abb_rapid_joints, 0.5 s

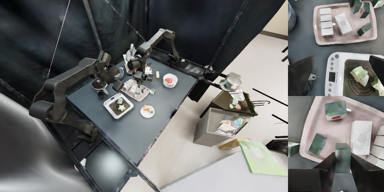R joints -9 123 104 -59 -3 -27, 36 -6 70, -4 21 -98, 93 37 4, 18. L joints 27 81 66 -51 11 24, 94 157 148, -3 -45 -89, -100 6 0, 86. Camera -358 434 676, 38 -48 -79, -78 -63 1
T_ROB_R: MoveAbsJ [-9.0,123.4,104.3,-59.0,-3.4,-27.3], vmax, fine, tool0;
T_ROB_R: g_MoveTo 17.7;
T_ROB_L: MoveAbsJ [26.8,80.7,66.0,-51.2,11.4,23.8], vmax, fine, tool0;
T_ROB_L: g_MoveTo 85.6;

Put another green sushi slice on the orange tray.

T_ROB_R: MoveAbsJ [-9.1,124.2,99.9,-53.5,-3.4,-27.4], vmax, fine, tool0;
T_ROB_R: g_MoveTo 11.6;
T_ROB_L: g_MoveTo 86.0;
